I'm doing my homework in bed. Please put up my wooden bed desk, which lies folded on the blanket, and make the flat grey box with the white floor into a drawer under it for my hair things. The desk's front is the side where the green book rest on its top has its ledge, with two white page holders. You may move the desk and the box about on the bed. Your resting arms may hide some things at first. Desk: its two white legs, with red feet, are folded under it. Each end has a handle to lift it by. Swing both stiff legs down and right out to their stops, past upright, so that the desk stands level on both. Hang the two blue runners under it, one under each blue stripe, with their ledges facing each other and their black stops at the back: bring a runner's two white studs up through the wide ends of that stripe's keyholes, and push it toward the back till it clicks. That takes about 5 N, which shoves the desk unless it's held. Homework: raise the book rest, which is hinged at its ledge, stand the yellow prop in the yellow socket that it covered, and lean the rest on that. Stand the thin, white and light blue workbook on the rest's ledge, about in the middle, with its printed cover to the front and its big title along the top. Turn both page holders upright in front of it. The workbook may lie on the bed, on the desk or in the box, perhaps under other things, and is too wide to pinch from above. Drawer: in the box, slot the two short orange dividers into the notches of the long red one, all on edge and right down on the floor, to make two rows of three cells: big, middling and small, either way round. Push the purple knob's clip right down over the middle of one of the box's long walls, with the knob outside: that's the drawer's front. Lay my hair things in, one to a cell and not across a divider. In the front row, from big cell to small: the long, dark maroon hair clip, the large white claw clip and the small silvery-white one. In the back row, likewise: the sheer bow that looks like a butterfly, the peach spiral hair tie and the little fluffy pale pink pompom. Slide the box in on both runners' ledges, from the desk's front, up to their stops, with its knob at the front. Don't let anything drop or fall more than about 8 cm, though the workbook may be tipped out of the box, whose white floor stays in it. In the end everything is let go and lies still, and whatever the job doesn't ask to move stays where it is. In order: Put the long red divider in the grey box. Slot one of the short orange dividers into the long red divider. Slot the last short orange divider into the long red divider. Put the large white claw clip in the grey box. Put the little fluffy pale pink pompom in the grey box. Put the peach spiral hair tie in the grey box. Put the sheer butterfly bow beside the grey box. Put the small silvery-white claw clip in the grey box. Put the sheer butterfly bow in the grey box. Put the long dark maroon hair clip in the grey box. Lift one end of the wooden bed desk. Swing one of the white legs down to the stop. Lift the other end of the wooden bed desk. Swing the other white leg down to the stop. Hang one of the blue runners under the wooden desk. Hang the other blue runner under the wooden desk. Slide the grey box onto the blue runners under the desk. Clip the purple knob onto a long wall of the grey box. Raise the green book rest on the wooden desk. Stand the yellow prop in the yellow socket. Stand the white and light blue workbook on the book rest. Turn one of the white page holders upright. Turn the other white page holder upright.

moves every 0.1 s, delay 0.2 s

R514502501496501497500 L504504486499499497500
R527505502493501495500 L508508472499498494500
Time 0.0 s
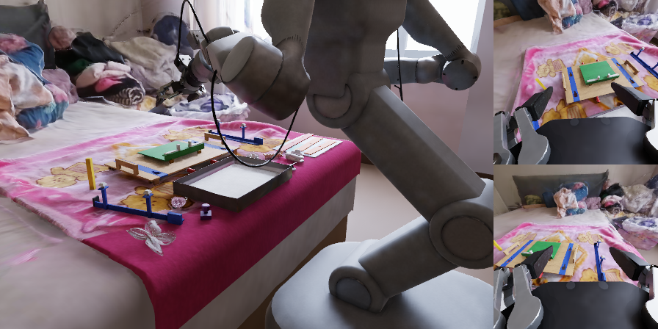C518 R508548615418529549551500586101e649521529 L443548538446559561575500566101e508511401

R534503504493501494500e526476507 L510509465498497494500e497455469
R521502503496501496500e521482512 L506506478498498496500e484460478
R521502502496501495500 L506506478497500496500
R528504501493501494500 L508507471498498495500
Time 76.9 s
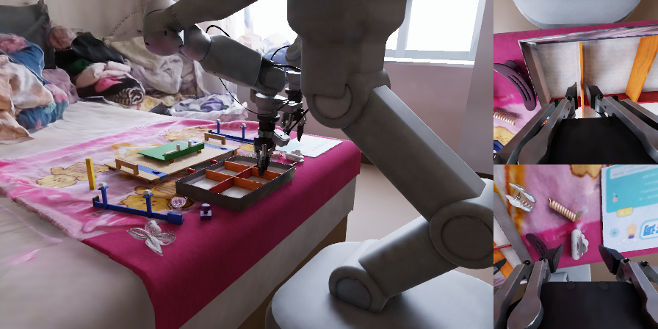C518 R542595597500600500572500570069e586449636 L511606547492600505443500418016e450494494

L500486499
L500473499
L499464503
Re509505501 L499462502
Re510506501 L499473502e492475505
R499512498500499501500 L499489502e495480507
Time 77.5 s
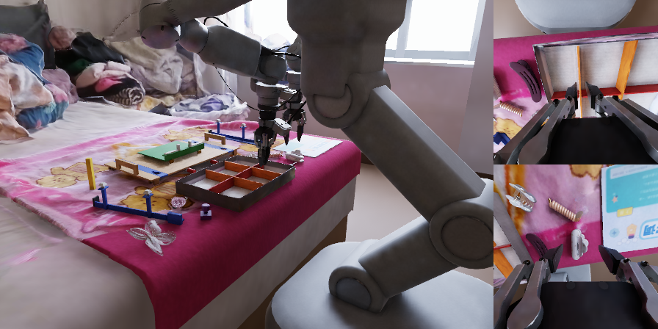C518 R542595597500600500572500570069e586450636 L512594546492600504443499418016e448490494

R499521498 L498498502
R502523499
R500519500500499500500
R499512500 Le498491504
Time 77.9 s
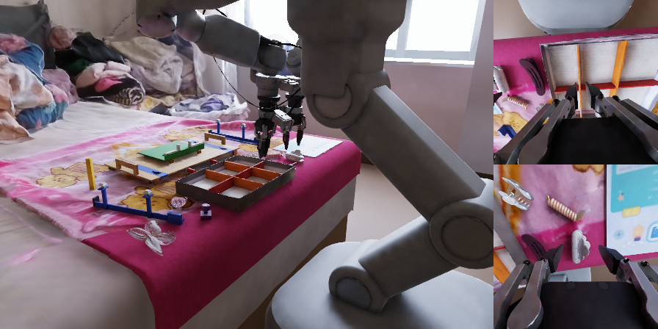C518 R541601596500600500571501570069e585454636 L511591546492600505443499418016e447485496

R500509500 Le498490505
R499509500e501511500 L498499501
R500509501e501510500
R500508501
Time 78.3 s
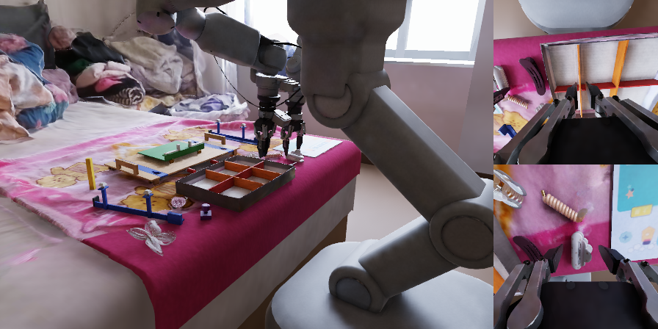C518 R541606596499600500570501571069e582457636 L511591547492600505443499418016e447483497

R500508501
R500508500
R500507500 Le499493503
R500504500500500500460 Le499493503
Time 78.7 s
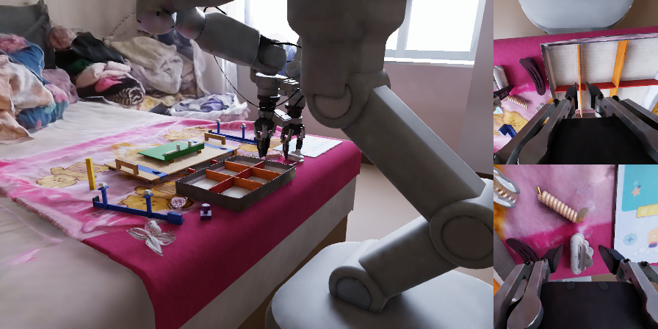C518 R541609596499600500571501571069e581460636 L511591547492600505443499418016e447483497

R499501501500500500460
R499500501500500500460
R501499501500499499460
R501499502501500499467
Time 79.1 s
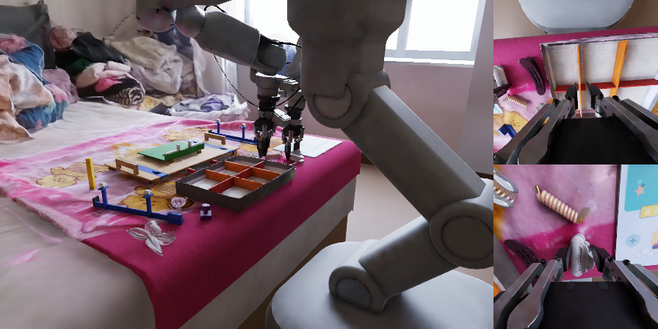C518 R541610596499600499571501571034e581461636 L511591547492600505443499418016e446482498

R501499501501500500467
R501500500500500500467
hold
hold
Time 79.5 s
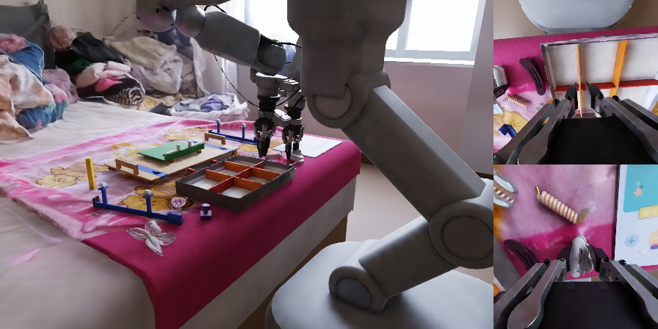C518 R541610596500600500570500571034e580460636 L511591547492600505443499418016e446482498

hold
hold
hold
hold
hold
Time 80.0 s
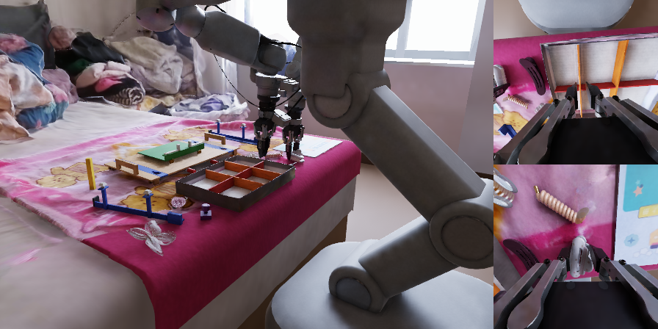C518 R541610597500600500570500571034e581460636 L511591547492600505443499418016e446481496

R498486497 L489501490500495498540
R497472494 L478502480500490496540
R494464492499499501490 L470502474499487495539
R495477494 L482501484499492497521
R491484487500498501490 L481501486500492498510
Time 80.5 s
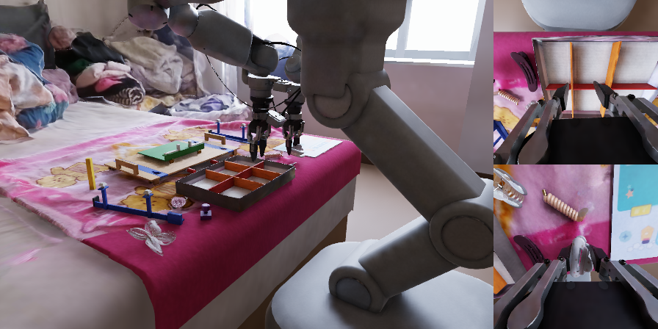C518 R541601595500600500570500571034e583456636 L505592540496600504453502412057e443480487

R488483478e494501500 L477501481500490496500
R482478472500497500490e492503499 L470502474499487495500
R488487481 L482501485500492497500
R487491479 L481500486500492498500
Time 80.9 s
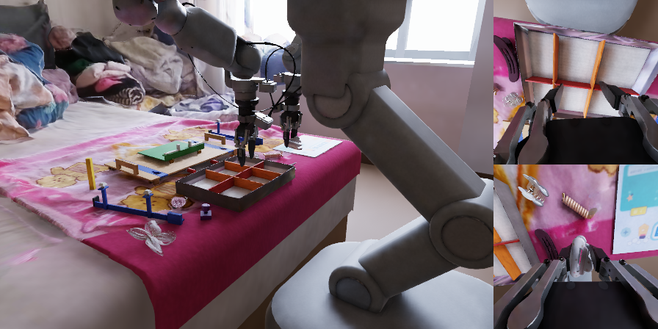C518 R537594589501600501568499573034e582454636 L496592533501600503465504406066e440478471

R486491475499499500490 L477501481500490496500
R481489468499497501490e481511497 L469502475499487496500
R488494481e492513499 L479501485499492498500
R488496477 L479501486500492498500
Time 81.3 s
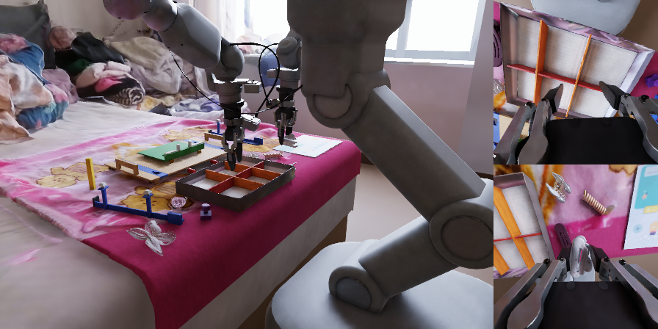C518 R531590580500600501567500575034e576456635 L488593525506600503478505403066e441475456

R484496473500498500490 L476501481500489496500
R480495468499497501490 L467503475499487496500
R488497481e487513496 L478502486499492498500
R489498481e487516495 L478502485499491499500
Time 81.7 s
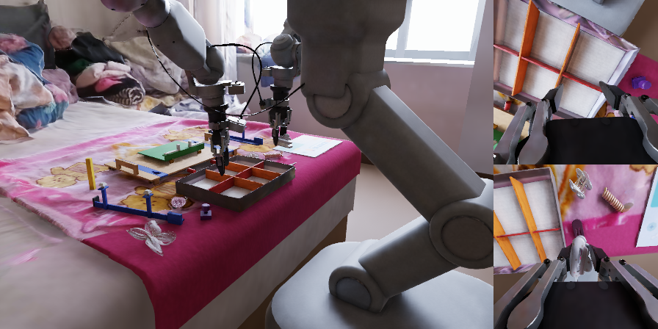C518 R525588569499600500565501576034e568461633 L480593518512599504491505400066e443472443

R485499473500499499490 L475501481500489496500
R480499467500497500490 L467502475499487496500
R486500481 L476502484499492499500
R488502481e486515492 L478502485500492498500e510500480
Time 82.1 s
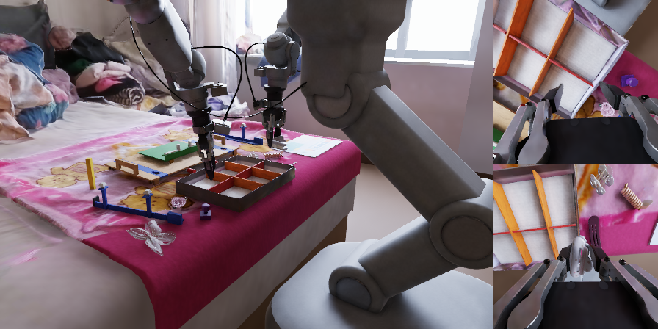C518 R519587560500600500563500578034e559466630 L471594510516599505506504400066e446469433

R485503475500499500490e479519487 L475501480500489496500e512499476
R480503466 L467503473499486496500
R488502480 L479502483499492498500
R488505481499499500490 L478503483499492498500
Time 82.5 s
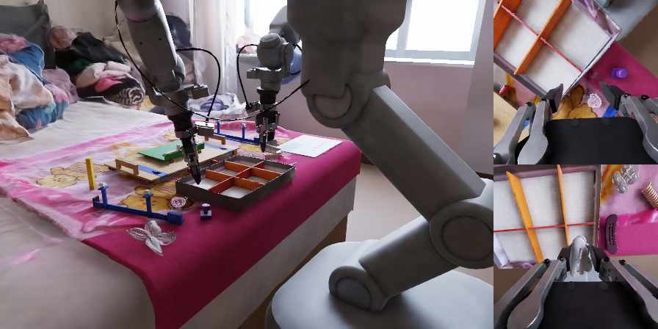C518 R513588550500600500562500579034e550472624 L463594503520598507519503402066e450468425

R485508476500498500490 L476502479499489496500
R481509470500497500490 L466504472498486497500
R489506482e489518487 L479503482499492498500
R494514491e498520492 L491502491
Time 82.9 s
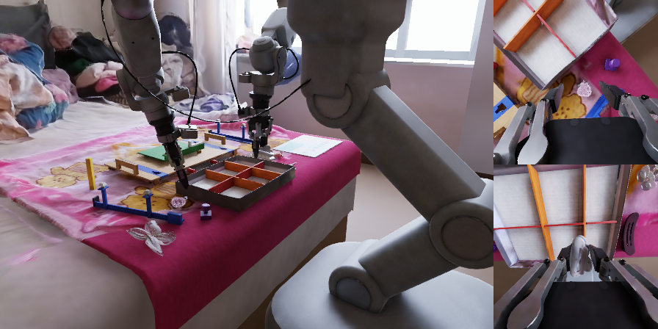C518 R507591540499600500559501581034e542477618 L454595496524597510533501406066e452467421

R496522492 L499500497
R497522492500499500490 L499500498
R497518494 L499500498
R498513496 L499500497
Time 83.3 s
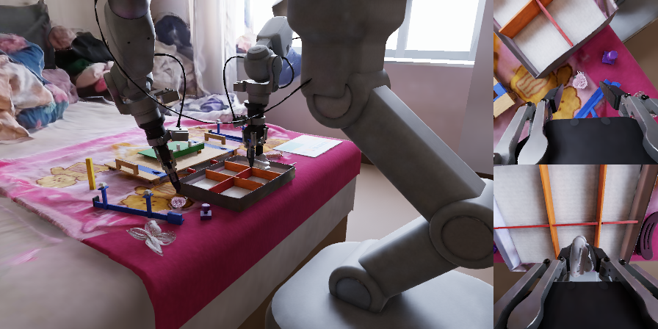C518 R505597537499600499559501581034e539483614 L452595495524597510535501406066e453466419

R499511498 L499500498
R500510499
R501509499
R501508500
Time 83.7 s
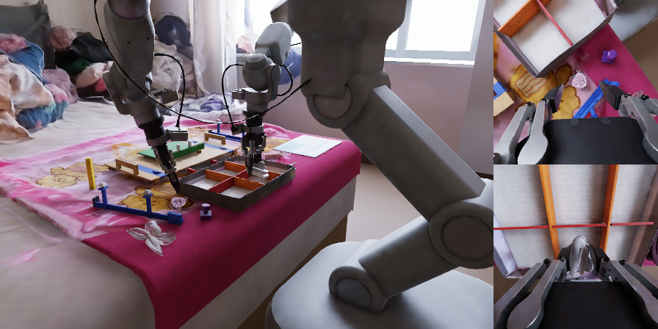C518 R504602536499600500558501581034e538486612 L451595494524597510535501406066e453466419

R501508500
R501508499
R500506499
R500503499500499499514
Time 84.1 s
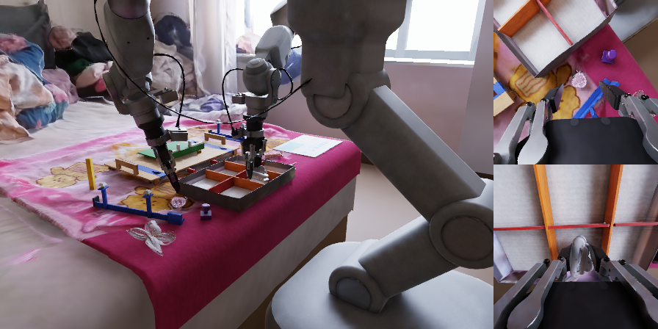C518 R504605536499600500558501581034e538488611 L451595494524597510535501406066e453466419

R500501500500499500514
R500500500500500500512
R501500500500500500505
hold
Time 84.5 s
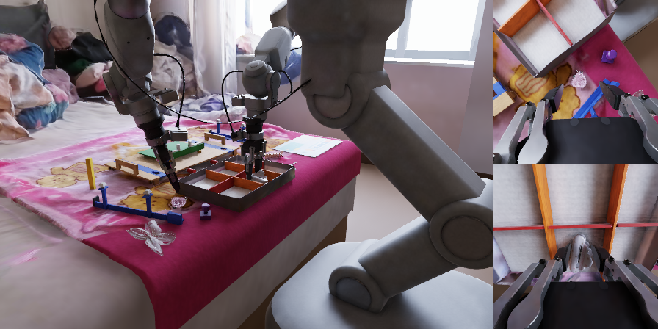C518 R504606536499600499558501582045e537488611 L451595494524597510535501406066e453466420

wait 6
R500490500 L501514501
R500481500 L502525502
R498479499 L503526499
R498484499 L501519498
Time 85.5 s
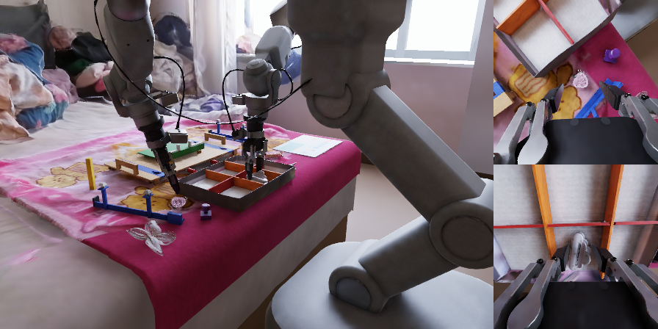C518 R505602536500600500558500582046e537487612 L452600495524597510535501406066e452468421

R499486499 L501514499
R499487500 L501511500
R499488500 L501509500
R499490500 L500508500
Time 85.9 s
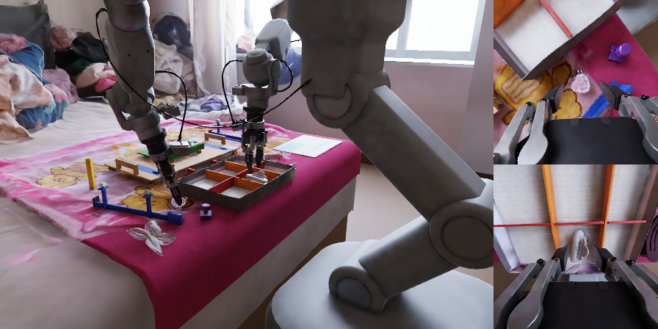C518 R505597536500600500558501582046e537483613 L452606495524596510535501406066e451470425

R499491500 L501507500
R499492500 L501507500
R499492500 L501506500
R499492499 L500506500
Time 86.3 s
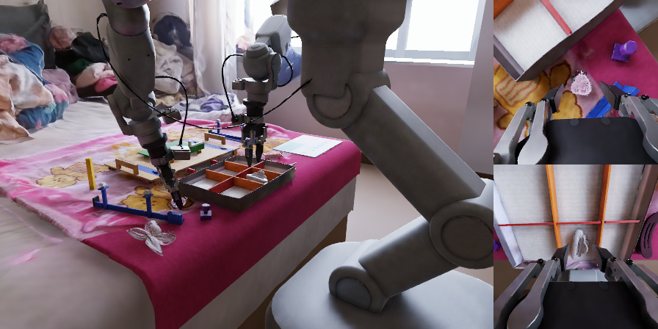C518 R505593536500600500558501582046e538481614 L453608495524597510535501406066e450472426

R499495500 L500504500
R499498500 L500502500499500500460
L500501500499500500460
L500501500500500501460
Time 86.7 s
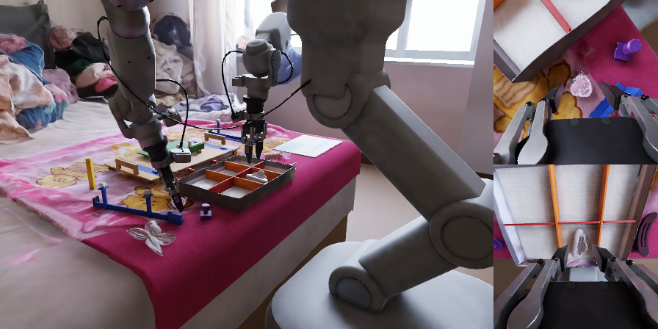C518 R505591536500600499558501582046e538480614 L453610495524597509535500406055e450472427

L499501500500500501464
L500500498500500500474
L500500498500500500474
L500501499500500500474
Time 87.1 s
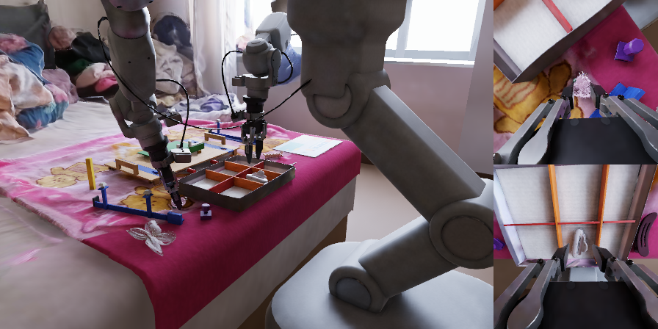C518 R505591536500600499558501582046e538480614 L453610496524597509535500406026e450472427

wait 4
R505501514500495501490 L500491500
R509502528501490503490 L501482500
R513503537502489504492 L500476503
R510501522501493502500 L500482506
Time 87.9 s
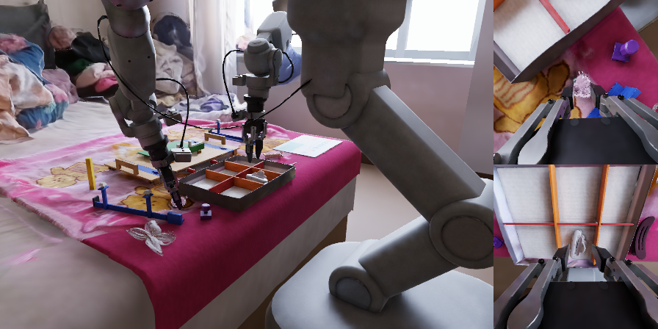C518 R505591542497600500552502586039e541478617 L453607494524597508535499406026e450471426

R510501523501493502500 L505482515
R510502528500489503500e515473514 L512478523500499500490
R515503536501489503500e518468514 L515474530
R509501526502492502500 L511482522
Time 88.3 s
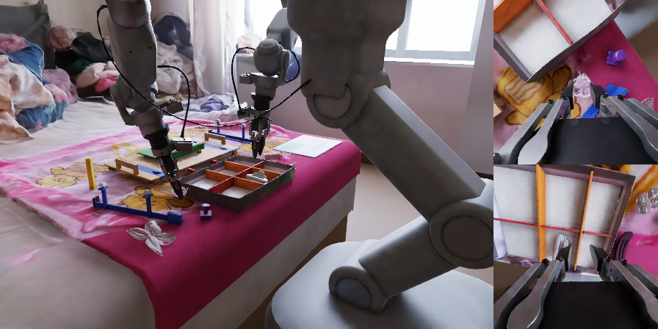C518 R509592552493600499540504592037e548471624 L455600498524597508537499407026e451469424

R511502524501493501500 L513487523
R510502528501490503500 L516488528501499500490
R514503537502489503500e523476511 L521485536
R511502524501493502500e513481506 L514489525
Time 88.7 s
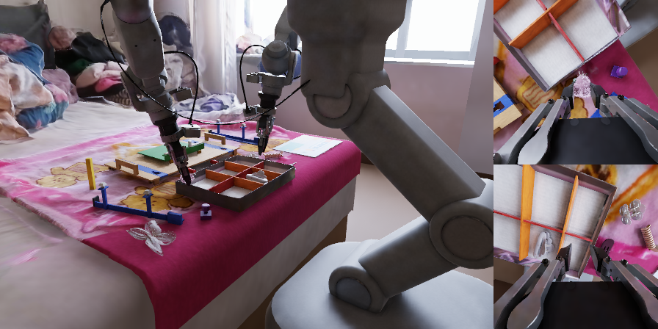C518 R513593564488599500527503596037e555462628 L460594507524597509538499407026e449469426

R510502526501493502500 L515492525e496509511
R511502529500489503500 L517493529e494511516
R514503537502490503500 L523492535
R510502526502494502500 L516494524
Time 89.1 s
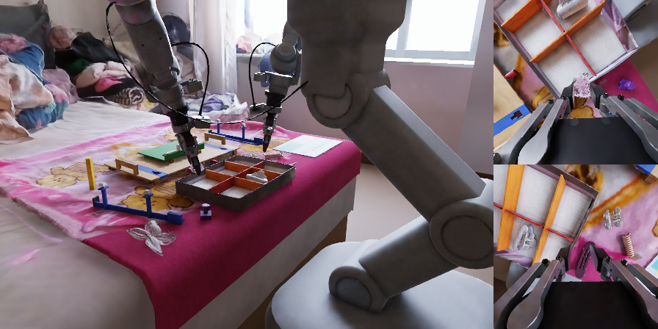C518 R516593574484599498512504599037e563455631 L466591517523597509538500408026e447471432

R510502524501493501500 L515495523501500500490
R510502529501489503500 L518496528
R513503538502490503500 L523495535
R511503526501494501500e522494503 L516496525
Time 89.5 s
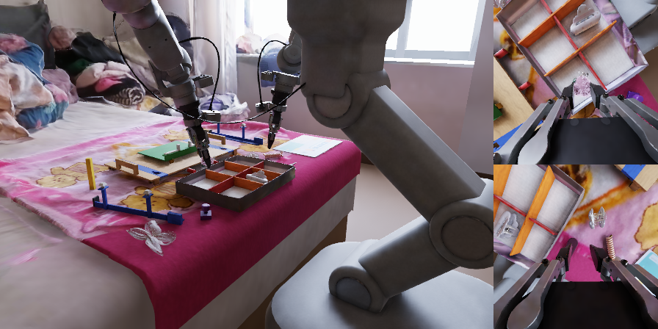C518 R520594585479598497498503600037e572450634 L473590527523597509539500408026e444474440

R509502527501493502500e522495503 L515497524501500499490
R510502530501490503500 L517499529
R514504538502490503500 L520499535501499500490
R509502526501494502500 L514499525
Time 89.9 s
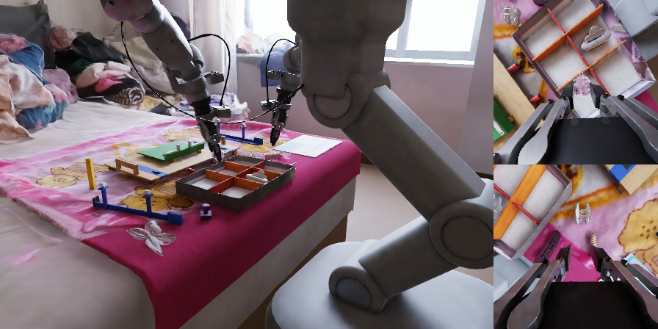C518 R524595596476597495484501599037e581446635 L480589537524597510539500408026e442478449

R505502514 L515500524
R500500503 L516501529
L521501535
L513501524
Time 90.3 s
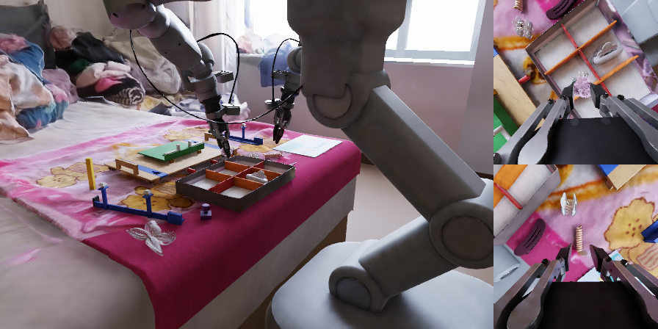C518 R526595603475597495479500598037e585444635 L486590548523597510540500408026e442482460

L513503523
L516506528500498500490
L522506534
L514504524
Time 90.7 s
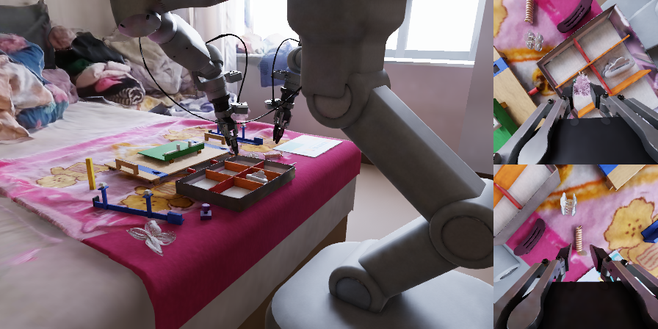C518 R526595603475597495479500598037e585444635 L492591558523597510541500409026e442486470

L509512517
L506520514
L508521512501499499490
L506517510
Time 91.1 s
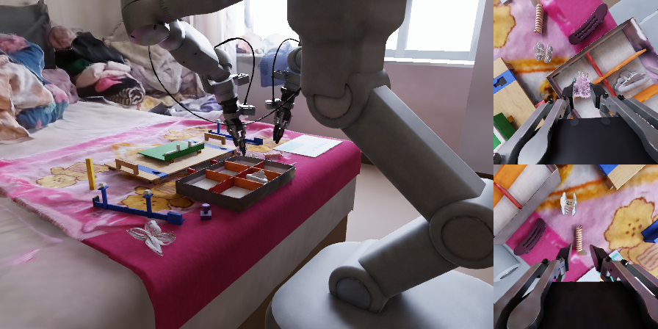C518 R526595603475597494479500598037e585444635 L497597566523597510541500409026e445490479

L505511507
L503509505
L501509503
L501509502e501500506
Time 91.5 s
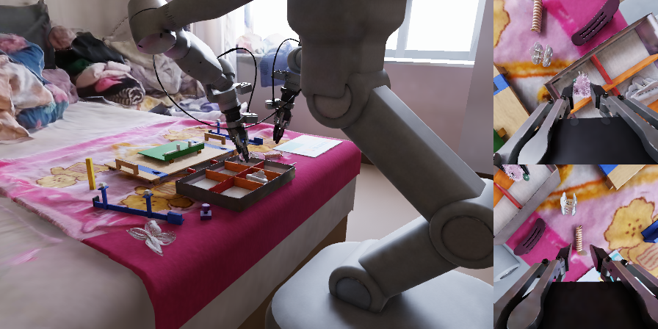C518 R526595603475597494479500598037e585444635 L498602568523597511542500409026e447494482

L502507503e501498507
L500506503
L500505503
L501506503
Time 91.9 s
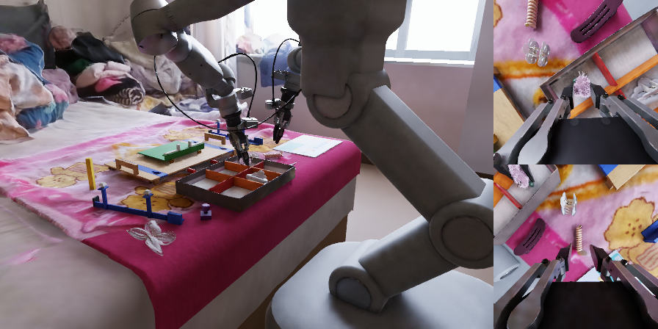C518 R526595603475597495479500598037e585444635 L498606568523597511542500409026e447495483

L502504502500500500520
L501501502500500500520
L501499503501500500516
L501498503501500500505
